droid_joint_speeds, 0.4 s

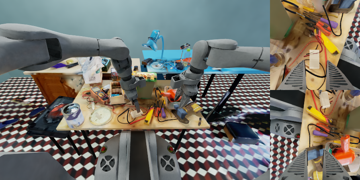R joints -3 -67 -87 -122 -3 -45 76, 252 -245 148, 17 3 -98, 97 16 17, 52. L joints -6 26 100 -85 -74 66 -16, 281 12 84, 9 -21 -97, -92 -40 0, 69. Base. Camera -237 24 596, 81 -1 -58, -1 -100 1

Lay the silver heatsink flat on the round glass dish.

[0.00, 0.00, 0.00, 0.00, 0.00, 0.00, 0.00, 0.56, 0.00, 0.00, 0.00, 0.00, 0.00, 0.00, 0.00, 0.43, 0.026, 0.006, 0.000]
